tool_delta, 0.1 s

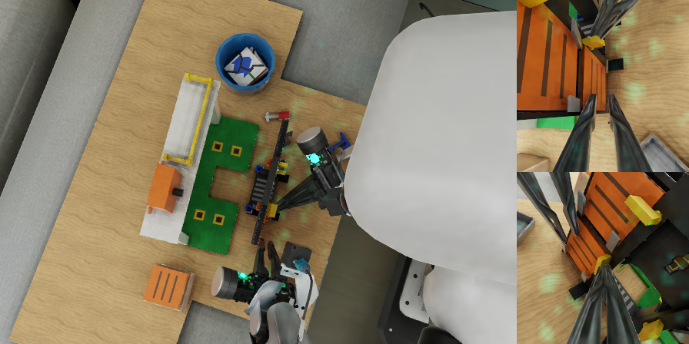R 35 875 111, -87 26 -42, -50 -48 72, 0. L 14 884 51, -5 65 76, 91 35 -23, 12. Camera 955, 0 98 18, 100 0 0

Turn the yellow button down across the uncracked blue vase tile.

R502498503500500499500 L501499500500500500499
